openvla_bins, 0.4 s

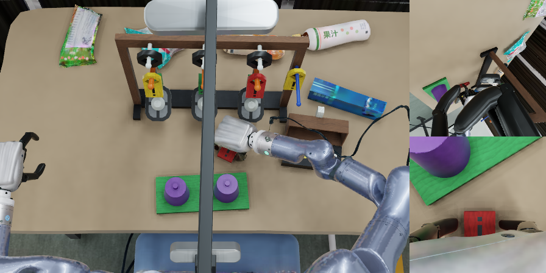R 61 43 1342, -12 56 82, -89 -43 17, 53, tips -13 86 138, -25 125 153, -27 73 96, -43 81 86, -57 79 69. L -384 38 1174, 64 -23 74, -15 -97 -18, 54, tips 24 80 132, 44 123 147, 37 72 86, 53 78 76, 67 77 62. Camera 1278, 0 -38 -93

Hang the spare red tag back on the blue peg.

128 128 135 127 127 127 140 128 128 128 128 128 128 128 128 128 128 128 128 128 128 128 128 128 128 128 128 128 148 128 128 128 128 128 128 128 128 128 128 128 128 128 128 128
